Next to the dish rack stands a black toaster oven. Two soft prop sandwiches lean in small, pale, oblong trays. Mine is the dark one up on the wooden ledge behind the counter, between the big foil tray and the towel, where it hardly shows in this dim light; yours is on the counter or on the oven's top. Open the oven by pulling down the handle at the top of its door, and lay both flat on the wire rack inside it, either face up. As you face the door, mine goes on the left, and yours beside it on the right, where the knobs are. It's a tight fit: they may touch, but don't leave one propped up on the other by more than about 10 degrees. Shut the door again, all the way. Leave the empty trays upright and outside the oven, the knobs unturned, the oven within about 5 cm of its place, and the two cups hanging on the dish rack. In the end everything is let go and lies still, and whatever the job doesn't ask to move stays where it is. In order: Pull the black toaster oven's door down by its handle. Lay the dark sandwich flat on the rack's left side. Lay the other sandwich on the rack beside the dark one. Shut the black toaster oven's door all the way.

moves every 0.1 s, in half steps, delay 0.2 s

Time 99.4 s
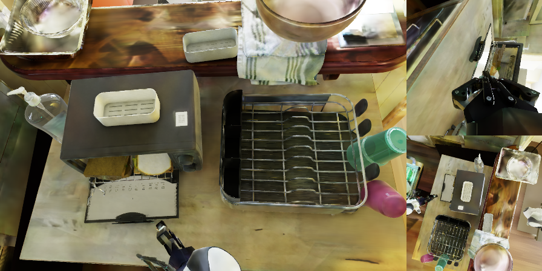C565 R454696278443549566466413536000e469566175

R503582476487494492500
R503588501489504493500
R502588531494514494500
R503568560496520493500
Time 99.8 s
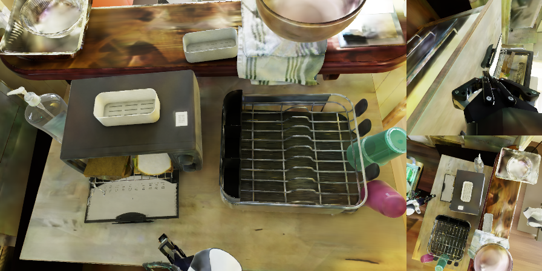C565 R454705271441554560462416539000e465566185

R504552577493520492500
R501530588493518492500
R497510595496518495500
R492474572497516497500
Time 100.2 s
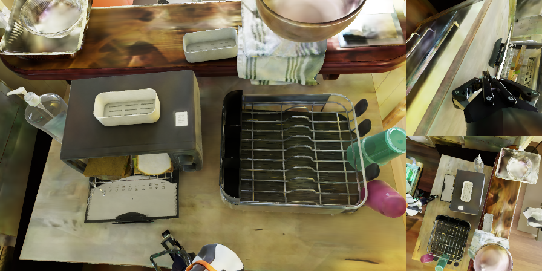C565 R454713277447556564465417543000e457567201

R487444544496512499500
R491410537496514499500
R494376540499516503500
R494354561504518505500
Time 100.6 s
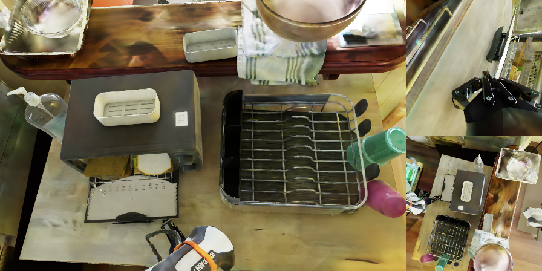C565 R454712285452558566465419547000e455568203

R496340579506520506500
R494370567506518506500
R491384583506518506500
R489398594504520505500
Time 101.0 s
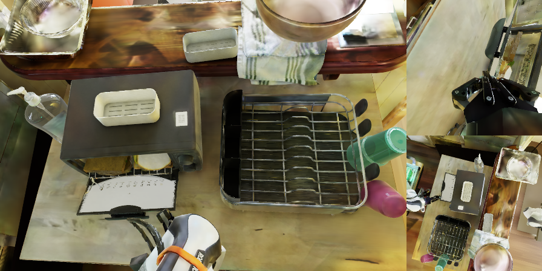C565 R455699291458560568467420550000e462565187

R487418601501520504500
R484434600499518503500
R485452589499516503500
R487468576497514503500
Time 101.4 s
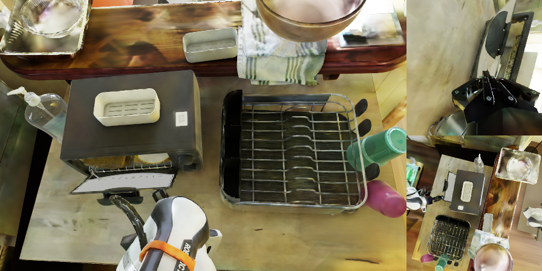C565 R455686301461557572472418550000e464565182

R489480564496512501500
R489486556496510501500
R490488547496508501500
R489490544496508501500
